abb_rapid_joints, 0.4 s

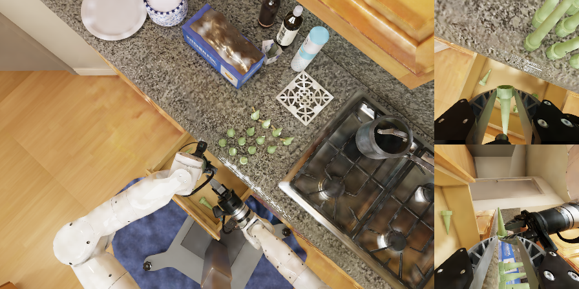R joints -36 -77 -17 -75 -27 0 -40, 394 275 25, 29 95 14, 4 -16 99, 39. L joints 22 -15 -24 -105 -161 51 81, 425 336 24, 20 0 -98, 16 -99 3, 30. Camera 397 250 952, 13 7 -99, 51 -86 0
T_ROB_R: MoveAbsJ [-35.6,-77.1,-16.8,-75.0,-27.1,-0.2,-39.7], vmax, fine, tool0;
T_ROB_R: g_MoveTo 39.0;
T_ROB_L: MoveAbsJ [22.1,-15.3,-24.0,-104.9,-160.9,50.9,80.7], vmax, fine, tool0;
T_ROB_L: g_MoveTo 30.3;

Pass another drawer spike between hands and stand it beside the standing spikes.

T_ROB_R: MoveAbsJ [-34.4,-77.8,-17.7,-74.3,-28.5,-0.4,-39.3], vmax, fine, tool0;
T_ROB_R: g_MoveTo 39.4;
T_ROB_L: MoveAbsJ [17.1,-15.0,-19.7,-105.0,-162.0,50.4,80.6], vmax, fine, tool0;
T_ROB_L: g_MoveTo 0.0;
